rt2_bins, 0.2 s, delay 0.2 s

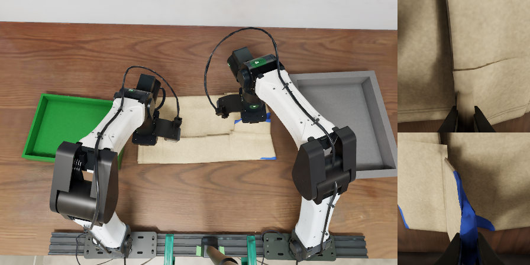R 367 -118 103, -1 -15 -99, 100 5 -2, 11. L 314 188 48, -1 0 -100, -100 6 1, 12. Camera 43 51 885, 32 -2 -95, 1 -100 2

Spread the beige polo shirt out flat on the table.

0 128 128 128 128 128 128 184 128 128 128 128 128 127 185
